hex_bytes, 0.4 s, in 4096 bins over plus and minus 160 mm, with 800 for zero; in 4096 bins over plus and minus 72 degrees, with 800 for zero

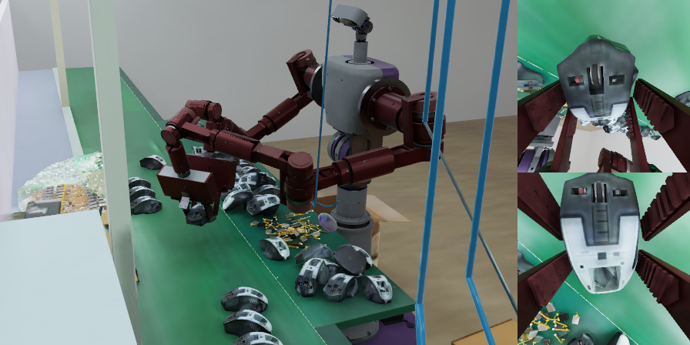R -163 730 1677, -11 96 -24, -91 0 42, 67. L -180 727 1643, 18 91 37, -90 1 43, 69. Camera 836, 0 34 94, 100 0 0

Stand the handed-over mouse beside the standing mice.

8008008008008008005118008008008008008000B4
